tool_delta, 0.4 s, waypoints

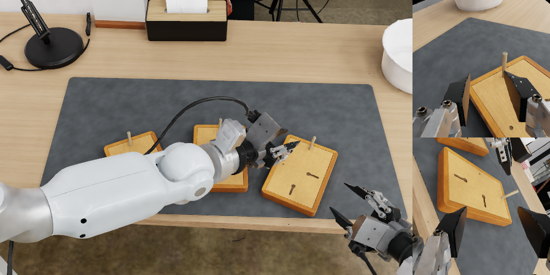R 261 758 434, -44 36 82, 43 -72 55, 56. L 181 767 588, 73 39 55, 59 4 -81, 38. Camera 841, 0 79 61, 100 0 0

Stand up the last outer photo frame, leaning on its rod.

R505499487488514455501 L511525501501522504499
